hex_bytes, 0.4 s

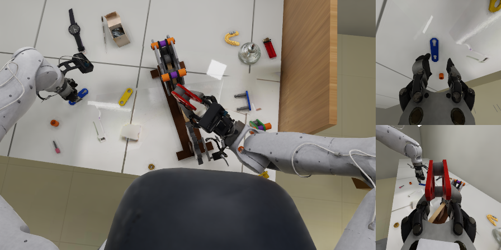R -8 763 238, -81 -6 58, 58 -10 81, 33. L -394 969 318, 5 100 4, 68 0 -73, 38. Camera 1030, 0 98 21, 100 0 0

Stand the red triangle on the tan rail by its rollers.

800800800800800800CD57D778E84A80A769827ADA
